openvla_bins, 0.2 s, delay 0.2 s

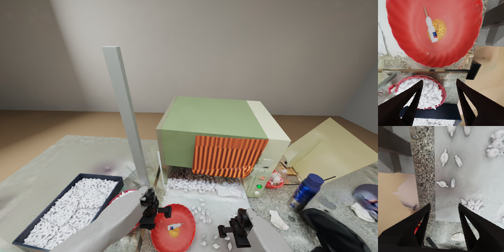R 238 557 662, -3 85 52, -6 -52 85, 60. L -188 474 672, -2 85 53, -2 53 -85, 70. Base. Camera 912, 2 -85 -53

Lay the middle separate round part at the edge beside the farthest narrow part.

155 117 129 132 125 123 198 128 128 128 128 128 128 199 128 128 128
